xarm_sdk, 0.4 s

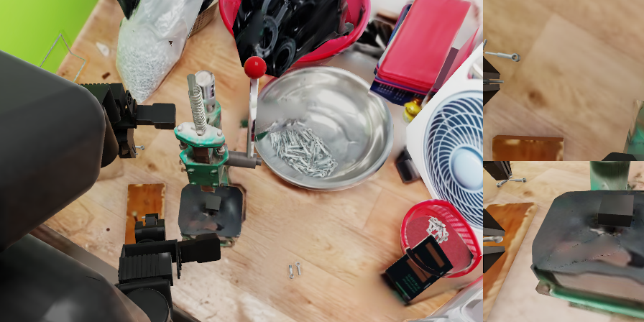R 234 94 33, 50 43 -75, -65 -39 -65, 11. L 347 230 40, 0 -1 -100, -87 -49 0, 5. Camera 58 -206 947, 38 20 -90, 46 -89 0
right.set_servo_cartesian([233.7, 94.4, 33.4, -139.0, 5.0, -55.0])
right.set_gripper_position(87)
left.set_servo_cartesian([347.5, 230.3, 39.8, 179.8, -0.5, -60.7])
left.set_gripper_position(43)

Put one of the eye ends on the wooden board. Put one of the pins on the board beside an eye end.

right.set_servo_cartesian([232.9, 93.9, 57.7, -138.5, 4.9, -54.8])
right.set_gripper_position(91)
left.set_servo_cartesian([347.5, 230.3, 39.7, 179.9, -0.5, -60.7])
left.set_gripper_position(0)
